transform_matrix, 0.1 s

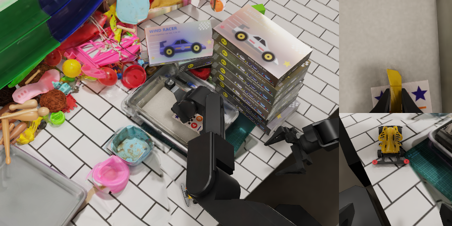R 263 -77 107, 41 71 -57, 87 -50 0, 92. L 597 -18 22, 43 4 -90, 9 -100 0, 13. Camera 122 459 1151, 38 -34 -86, -67 -74 0
right matrix: 0.284 0.867 0.410 0.263 0.498 -0.499 0.709 -0.077 0.819 0.003 -0.573 0.107; gripper: 0.092
left matrix: 0.900 0.088 0.427 0.597 0.080 -0.996 0.037 -0.018 0.428 0.000 -0.904 0.022; gripper: 0.013

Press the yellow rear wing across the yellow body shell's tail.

right matrix: 0.283 0.867 0.411 0.263 0.498 -0.499 0.710 -0.077 0.820 0.003 -0.573 0.107; gripper: 0.093
left matrix: 0.899 0.088 0.429 0.601 0.080 -0.996 0.039 -0.019 0.430 -0.001 -0.903 0.032; gripper: 0.000
